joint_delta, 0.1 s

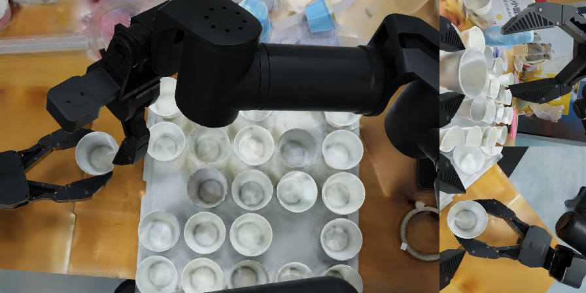R joints -73 -12 75 -99 -13 50 76, 356 166 180, -26 39 -88, 83 55 0, 80. L joints 12 33 9 -99 21 -2 -81, 342 179 108, 17 -96 -24, -99 -17 0, 58. Camera 155 19 1060, 18 -3 -98, -15 -99 0

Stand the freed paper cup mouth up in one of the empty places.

R512514509500502509484502 L500500500500500500500494
